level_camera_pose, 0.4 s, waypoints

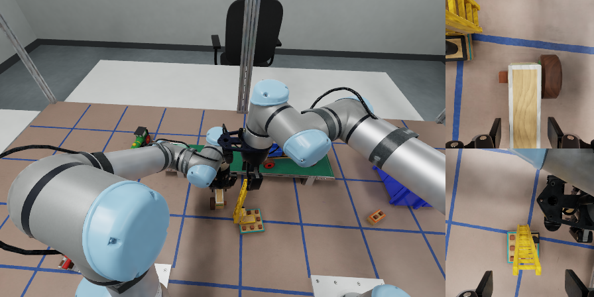R 83 585 408, -6 100 -1, -11 0 99, 72. L -5 815 517, 0 100 0, -100 0 -5, 51. Camera 897, 1 74 67, 100 -1 0
R521646352494600499489500599072 L499704379500600500400500495051

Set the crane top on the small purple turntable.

L499710379
